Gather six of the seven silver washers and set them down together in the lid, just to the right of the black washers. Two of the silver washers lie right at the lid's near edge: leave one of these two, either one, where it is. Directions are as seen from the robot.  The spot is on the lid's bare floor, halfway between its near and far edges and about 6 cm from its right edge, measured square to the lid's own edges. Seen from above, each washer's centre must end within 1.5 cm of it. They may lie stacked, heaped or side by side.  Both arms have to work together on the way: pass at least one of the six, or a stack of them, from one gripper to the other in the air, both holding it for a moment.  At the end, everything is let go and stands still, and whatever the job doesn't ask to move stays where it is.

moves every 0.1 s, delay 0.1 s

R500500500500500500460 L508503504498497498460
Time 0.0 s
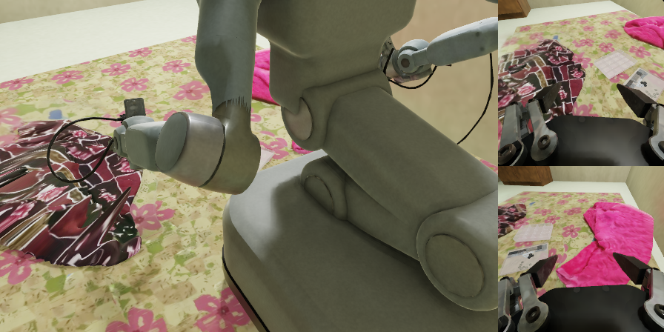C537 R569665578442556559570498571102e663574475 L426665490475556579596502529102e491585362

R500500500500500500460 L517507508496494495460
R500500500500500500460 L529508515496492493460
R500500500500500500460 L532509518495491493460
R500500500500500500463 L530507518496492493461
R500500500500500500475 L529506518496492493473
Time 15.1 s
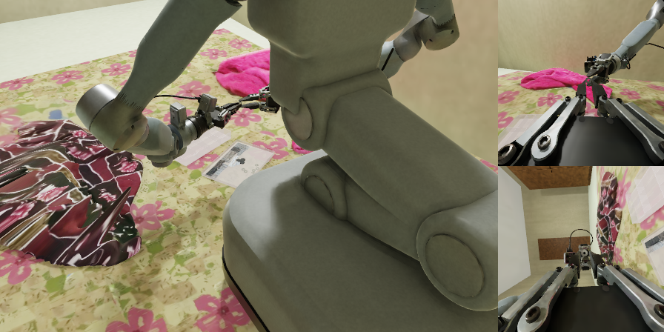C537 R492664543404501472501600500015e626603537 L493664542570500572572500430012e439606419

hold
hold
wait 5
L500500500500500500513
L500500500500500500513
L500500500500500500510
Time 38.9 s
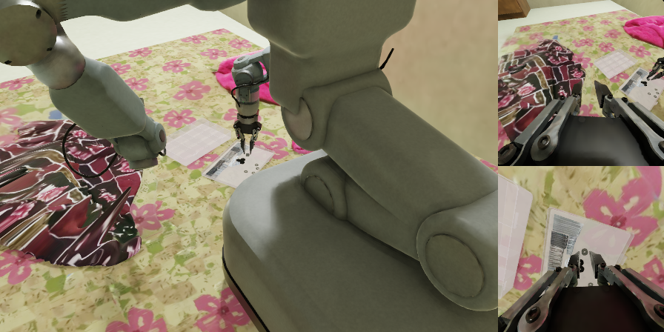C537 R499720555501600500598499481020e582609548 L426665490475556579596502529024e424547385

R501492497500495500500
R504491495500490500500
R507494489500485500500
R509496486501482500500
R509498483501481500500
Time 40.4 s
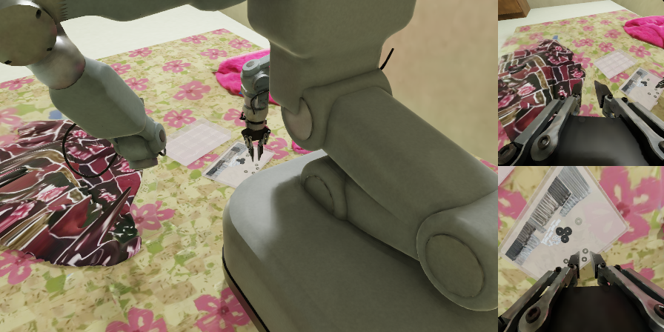C537 R505718542501600500594499533020e587605552 L426665490475556579596502529024e424547385

R502502499
R500500502
R501500503
R501500502
hold
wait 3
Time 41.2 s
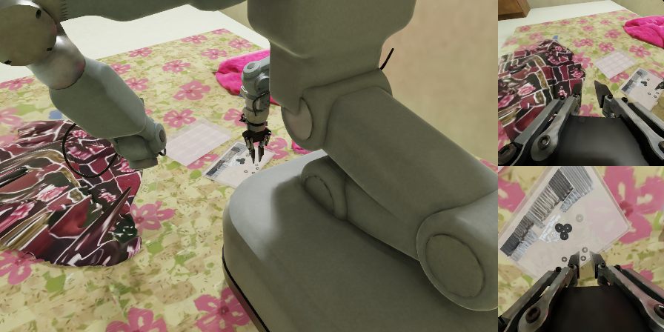C537 R506718541501600500593499537020e587605552 L426665490475556579596502529024e424547385

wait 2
R500503500
R500506499
R501506499
R501506497
R500504498
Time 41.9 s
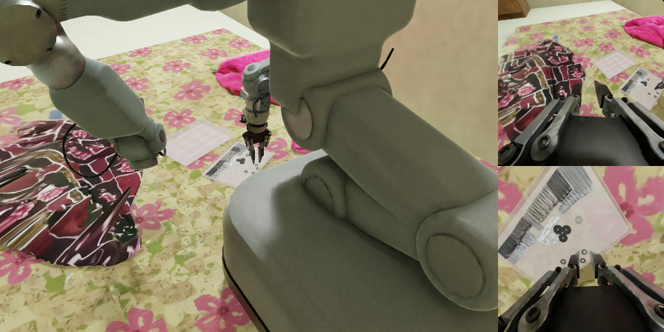C537 R506720542501600500593499537020e587605552 L426665490475556579596502529024e424547385

R500503497
R500503498
R500504498
R500503498500500500488
R501502497500500500488
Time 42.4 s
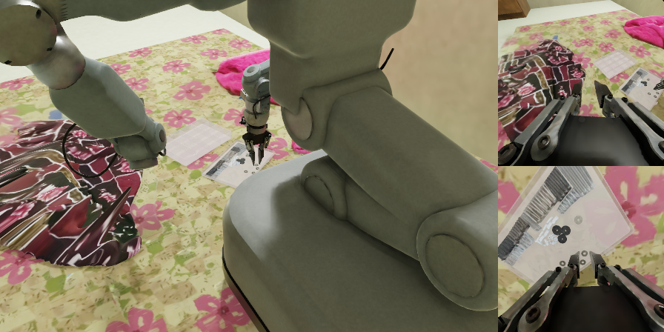C537 R506721542501600500593499537019e587606551 L426665490475556579596502529024e424547385

R501501497500500500492
R501501498
R501501498
R501501498
R500496500
R498492501
R493487509500498500500
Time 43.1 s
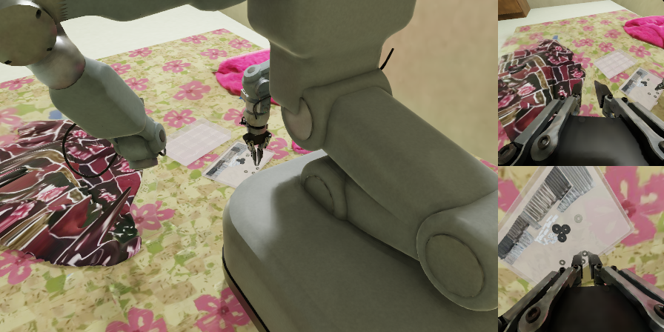C537 R506721542501600501593499537012e587605551 L426665490475556579596502529024e424547385

R489483517500496500500
R487489522500495500500
R488497521500496501500
R490500517500497500500e492499501
R493501514
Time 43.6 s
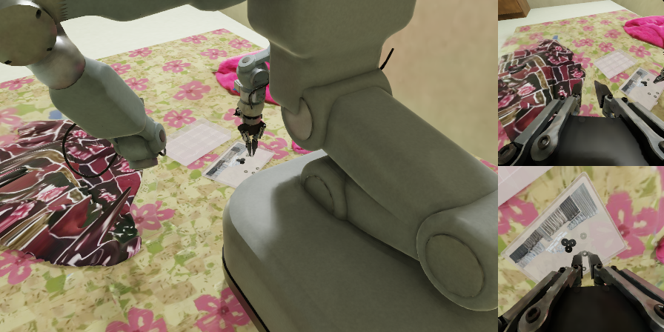C537 R502717549501600500590499544012e584603554 L426665490475556579596502529024e424547385

R492500511500498500500
R495500509
R495500509
R496503506500498500500
R497505505
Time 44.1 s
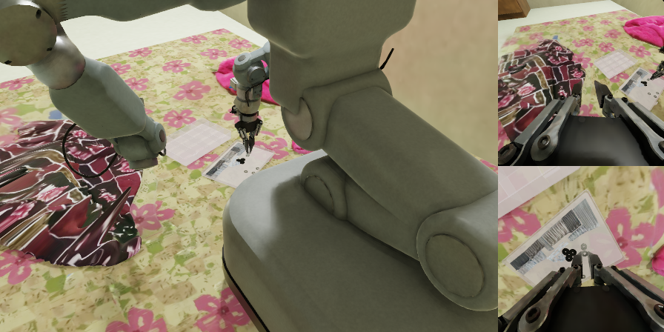C537 R499717554501600500588499547012e581602555 L426665490475556579596502529024e424547385

R498506503e493495505
R498504502500499500500e494494506
R499501502
hold
hold
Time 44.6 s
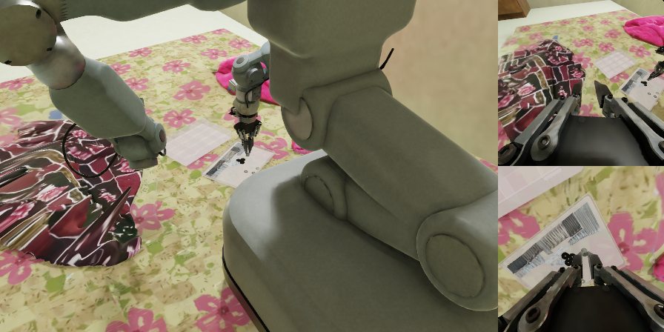C537 R499719555501600501587499549012e578601556 L426665490475556579596502529024e424547385

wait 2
R498499501
R497499501
R498500501500500500510
R499500500500500500510
R500500500500500500507
hold
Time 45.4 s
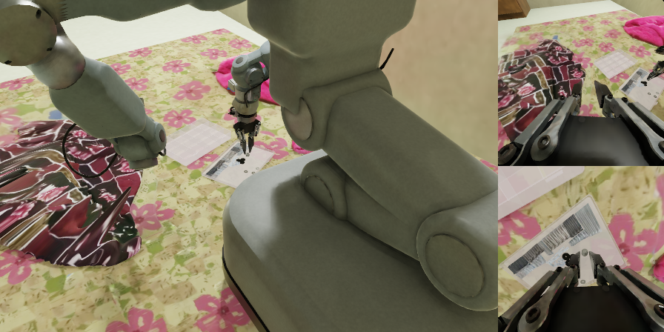C537 R498719556501600500587499549019e578601556 L426665490475556579596502529024e424547385

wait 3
R499497501
R499495501
R499492491500499501500
R499491482500497501500e502496504
R498495470500495500500e499499501
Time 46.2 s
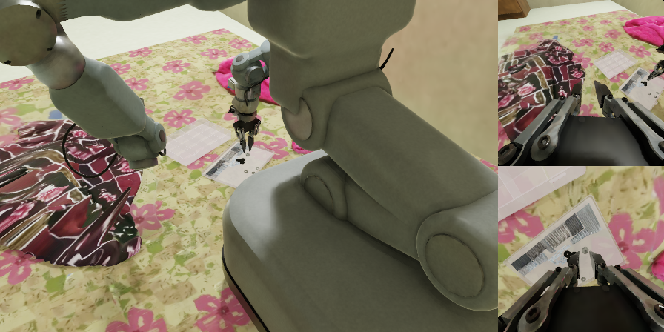C537 R498717554501600501587499550020e578600556 L426665490475556579596502529024e424547385

R499498468500495500500
R498499475500496500500
R500501479500497500500
R499502482500497500500
R500503481
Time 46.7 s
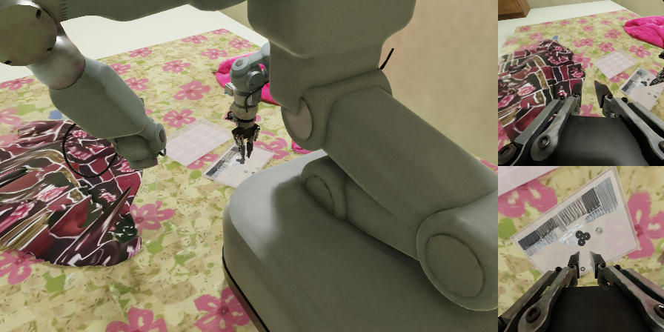C537 R497716542501600501583499555020e578601556 L426665490475556579596502529024e424547385

R500502485500498500500
R500502488
R500502493
R500502494500499500500
R500503494
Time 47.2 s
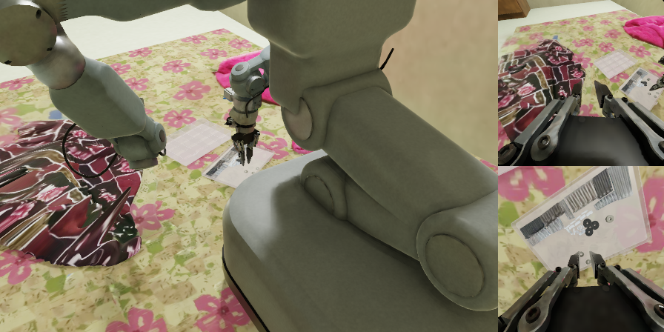C537 R497717536501600501582499558020e577603554 L426665490475556579596502529024e424547385

R500504492500498500500
R500505491
R501504493
R501503496
R500502499
